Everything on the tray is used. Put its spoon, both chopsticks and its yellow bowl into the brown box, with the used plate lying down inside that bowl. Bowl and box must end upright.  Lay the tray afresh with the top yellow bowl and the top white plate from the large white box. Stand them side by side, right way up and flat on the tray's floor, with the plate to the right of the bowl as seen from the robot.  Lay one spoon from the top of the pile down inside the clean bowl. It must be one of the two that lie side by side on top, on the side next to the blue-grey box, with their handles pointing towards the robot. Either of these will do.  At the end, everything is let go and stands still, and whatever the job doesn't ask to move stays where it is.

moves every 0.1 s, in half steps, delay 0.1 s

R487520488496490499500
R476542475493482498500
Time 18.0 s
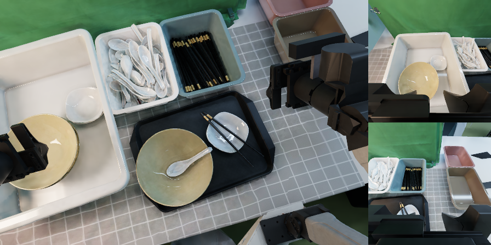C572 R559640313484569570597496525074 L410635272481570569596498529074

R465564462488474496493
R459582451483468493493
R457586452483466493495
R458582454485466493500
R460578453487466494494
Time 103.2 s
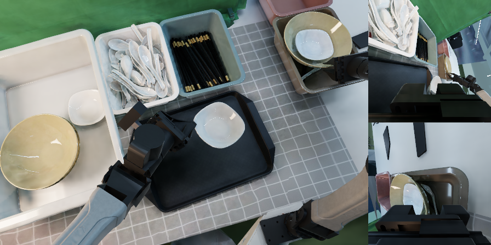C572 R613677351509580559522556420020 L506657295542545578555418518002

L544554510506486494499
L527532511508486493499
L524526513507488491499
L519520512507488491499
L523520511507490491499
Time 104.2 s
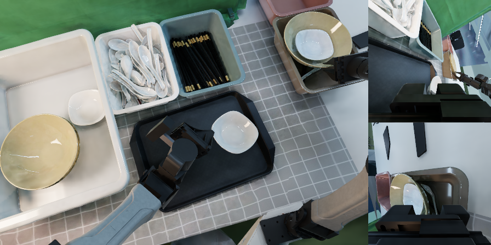C572 R613677351509580559522556420020 L518672294540544580553417519002

L508514504504494494499
L510516503502494495499
L508512504502494495499
L503508503502494495499
L501502504504494494499
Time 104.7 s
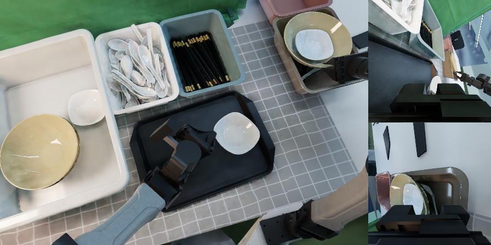C572 R613677351509580559522556420020 L519675294540544580553418519002

L500496506504494494499
L499498504504494494499
L499500504502494495499
L499502503503494497499
L498504501
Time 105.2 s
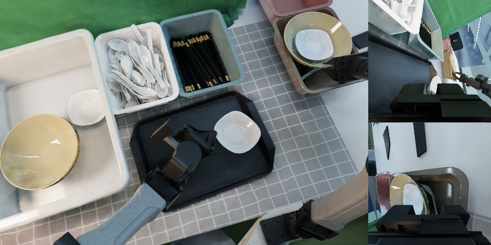C572 R613677351509580559522556420020 L519674295539542582551416518002

L498504501
hold
hold
hold
hold
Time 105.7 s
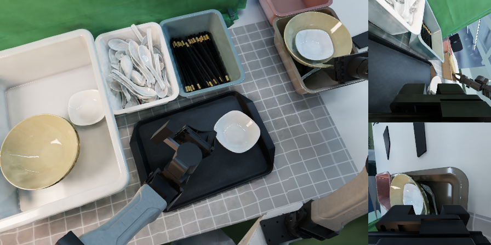C572 R613677351509580559522556420020 L519674295538542583551416519002

hold
L498520505504500501499
L495538508511500500499
L493540509511500500499
L490540508510500503499
L495520510511502500499
L501504515516502498499
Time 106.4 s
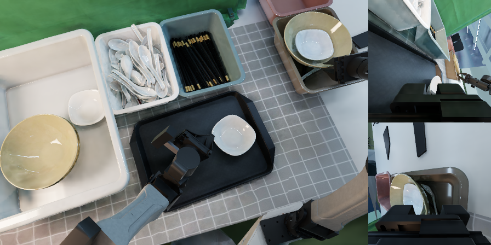C572 R613677351509580559522556420020 L519684294538541583552416517002

L500496513514502497499
L498500511510500498499
L496504508507500502499
L496506508
L496512506
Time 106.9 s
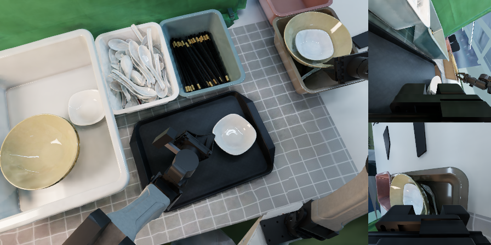C572 R613677351509580559522556420020 L519685295539536585550414513002

L495516504
L495516504
L495510504
L495504504
L494502502
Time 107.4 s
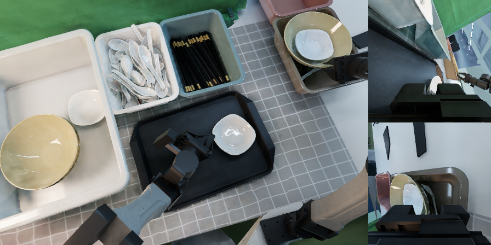C572 R613677351509580559522556420020 L519687296539535585550414512002

L494502502
L492504503501500504519
L495502504501500504519
L495502504501500502516
L492508503
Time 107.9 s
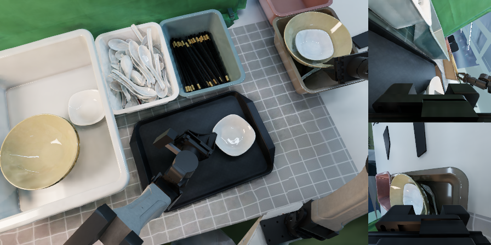C572 R613677351509580559522556420020 L520686296540534585549414511021

L494508500
L496510499
L499510496
L499508496
L499508496
L499508496
L499508496
L499506498
L499506498
L499504498
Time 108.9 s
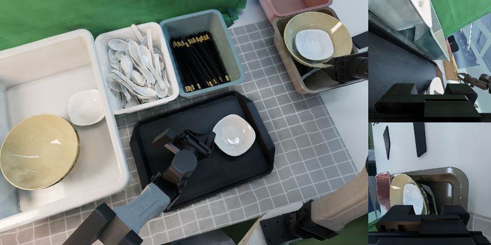C572 R613677351509580559522556420020 L519687296539534586550414511021

L499504498
hold
hold
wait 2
R504480488 L491486499
R506460475 L480474497
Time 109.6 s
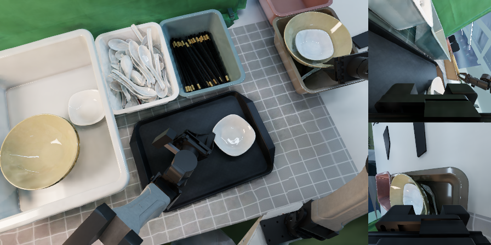C572 R613677351509580559522556420020 L518687296539535585551415512021

R508440463 L471456496
R508420457 L469430496
R501404455 L475402501507502495500
R492402454 L480392499509502495500
R465416457 L482394496508504497500
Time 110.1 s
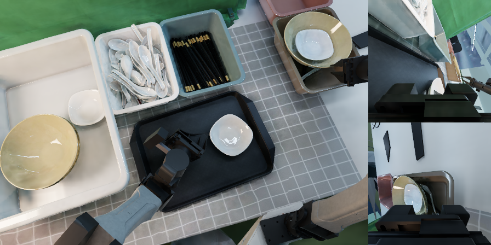C572 R615668344510581558521555419020 L512681295537537585551415514021

R445432458 L480402490505504502500
R421454465502492499500 L471414485502506512500
R405476466497488499500 L464420483500506519500
R399492473494482496500 L460430483502510529500
R405496477495478491500 L455434482503512537500
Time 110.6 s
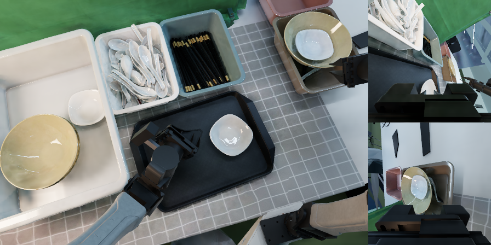C572 R602660339507580560528556422020 L505668293536539585558420513021

R412494479495474487500 L455440482505514543500
R414488480498470484500 L454444478504514545500
R415486482500468483500 L451446477504514547500
R414486480500466481500 L449448476502514548500
R414488480500466481500 L445446477502514548500
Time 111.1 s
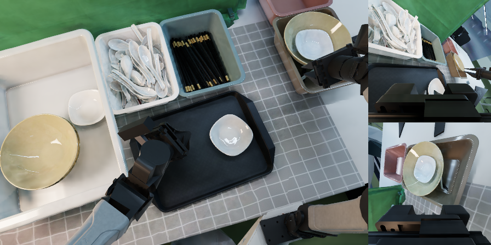C572 R585661338502581559545552427020 L497661290532548582577436508021

R414490480500466481500 L443444478502512548500
R416488479500466481500 L441444479502512548500
R419486481501466480500 L441444477503512550500
R419484482503464480500 L438444476503512550500
R421480486506464481500 L436444476503512550500
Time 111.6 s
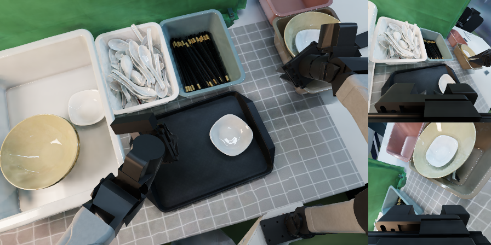C572 R567662336497582558566545440020 L489656286523558578592461501021

R419478489506464481500 L432444476501510549500
R419476493508466480500 L430444476501510549500
R418478498508466480500 L423450475501510549500
R418486498506466481500 L419454470501510549500
R420494497504466482505 L414458469500510547500
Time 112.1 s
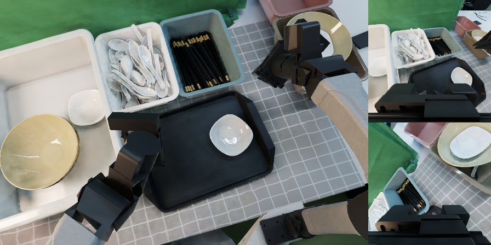C572 R547659334490580560584538462020 L476651281509567574600494494021

R421498494503466480505 L413458470499510545500
R421498492503466480500 L414460474498510541500
R420494495506464481500 L414462474499510539500
R420492495506464481500 L418466474498510537500
R420494495508464480500 L418468474498510537500
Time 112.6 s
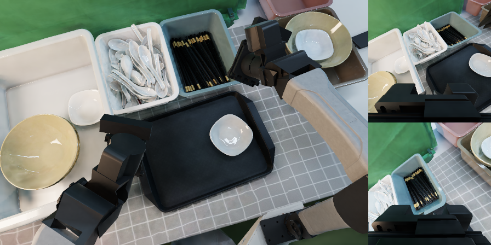C572 R529660333484579559594530485025 L461650276495573568597519487021

R420494495508464480500 L420476472496510536500
R419496493508464482500 L417482470492508537500
R419496493508464482500 L416488469490508536500
R419496493508464482500 L416492469488510536500
R417494494508464482500 L416492467487510534500
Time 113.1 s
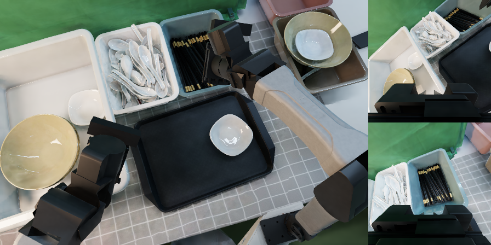C572 R514659332478578559597522507025 L448649272484575564591536481021

R417494494508464482500 L418490466487510534500
R419496493510464481500 L420486467486510533500
R424498491510466481500 L423486470486510533500
R450500492507474485500 L443486478492510524500
R457500492505478485500 L451486482492508520500
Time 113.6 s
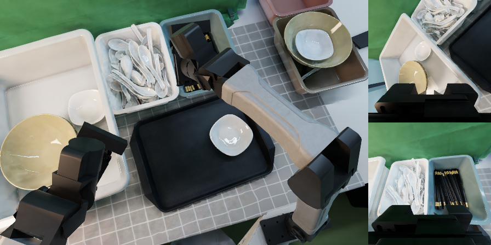C572 R494659331471576558594512532025 L432651266471579554581550470021

R464500494504480488500 L458486483493508517500
R463498497504482488500 L459484485495506517500
R466500495505484490500 L463484486495506517500
R476502492503486490500 L474482488500504511500
R480502490501488491500 L478482491502504510500
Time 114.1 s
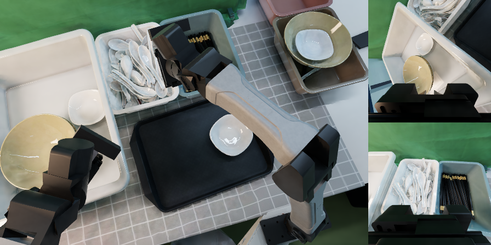C572 R487658331468576557591506542025 L426652264466580549576554463021

R483502493502490493500 L478484491501504508500
R482500496502490493500 L478484491501502508500
R481502494502490493500 L478484491501502508500
R478500493502490495500 L480484492503502508500
R478502493502490495500 L480484492503502508500
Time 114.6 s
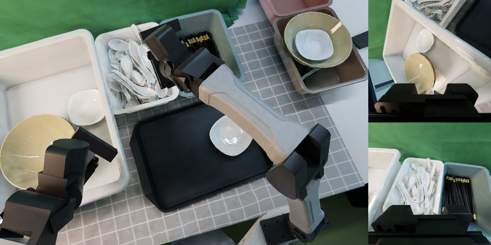C572 R484658331467576557589504546025 L423652263464581547573555460021

R485502493502492495500 L483482493505502507500
R488502496501494496500 L488482496506500504500
R494500496 L492482496506500504500
R495500498 L493482498508500504500
R497500497 L493482498508500504500
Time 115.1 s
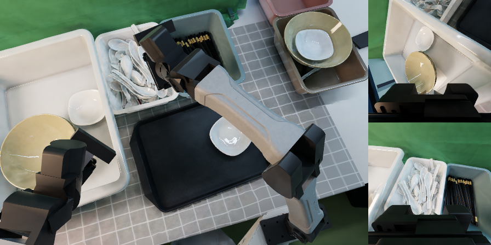C572 R483658330467576556587502549025 L421652262463581546572556459021

R497502497 L495482498507500502500
R497502497 L496484499507500502500
R498504494 L496488501
R499502496 L499494503
L499498504
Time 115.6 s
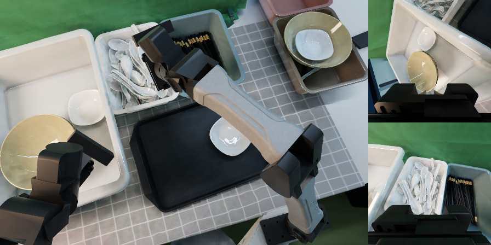C572 R482659330467576556587501550025 L420650262462579548571558460021

hold
hold
L501498504
L501500504
L501498504
L501498504
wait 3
R497516510 L503508525504486499500
R493534515497502499500 L506518547506472498500
R489550523497502497500 L507526568509460497500
R485558524497502497500 L509530573513452495500
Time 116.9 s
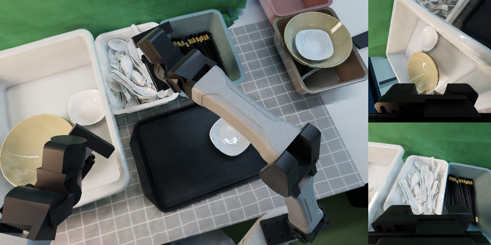C572 R482662330468578554587501550025 L420653267458579544574558466021

R487550524 L509524571518448496500
R489534523501502502500 L508520569519446495500
R490518525 L508524563518448496500
R490514525504502505500 L507528555514452497500
R490514525504502505500 L503536531508462497500
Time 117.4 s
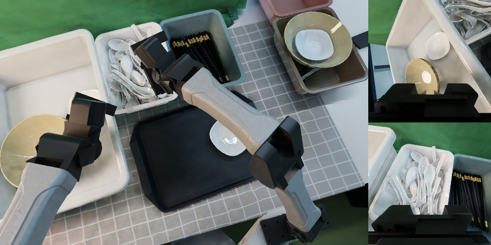C572 R480672332471580552587499550025 L422658281448577538581558492021

R492516524504502505500 L496540512504472499500
R494518524504502505500 L492538496502482499500
R495518521504502505500 L492536495500488500500
R498512518504502505500 L492540495500492500500
R501512515 L494546494
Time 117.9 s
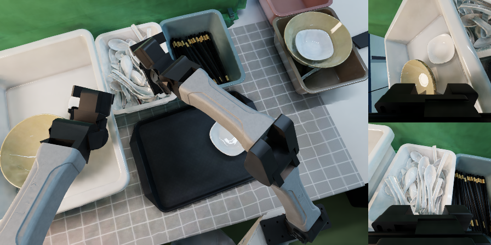C572 R478675334470579553587500550025 L421663285445576534582558504021

R504512511 L495538493
R507514508 L499526496
R507514508 L499518498
R509516507 L499516496
R508512505 L500518494
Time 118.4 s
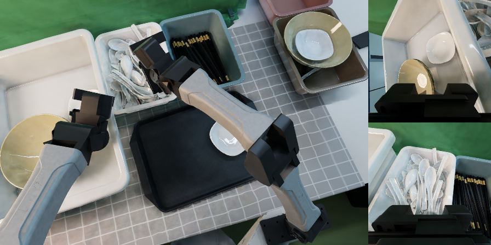C572 R478675335469578554587500549025 L421666285444576534582557505021

R505508502 L500518494
L490516491494496502500
R496498499 L484512491496494501500
L485504493
L483500495
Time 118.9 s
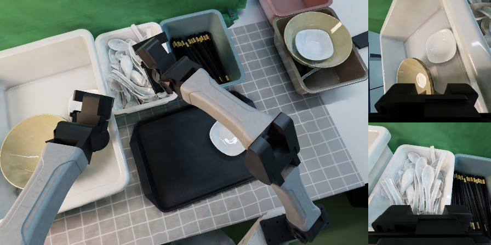C572 R479677335470579554587500549025 L419668284443576531581558507021

L486500497500496500500
L488500496
L485498495500496500500
L481498494498494501500
L481498494
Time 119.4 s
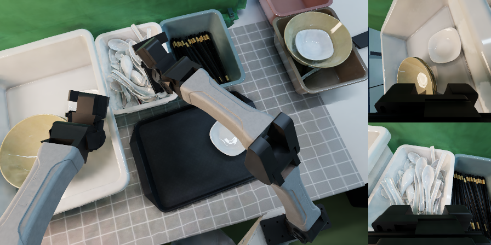C572 R479677335470579554587500549025 L417669284443576531581557509021

L483498493
L489496493
L492496495
L494496494
L494496494
L494498494
L494496496
L494496496
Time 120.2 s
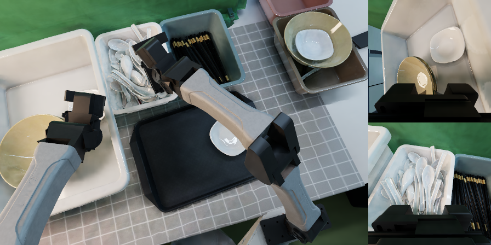C572 R479677335470579554587500549025 L416669284442576530581557510021

L496498495
hold
hold
hold
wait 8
R500498500500500500475 L496506501
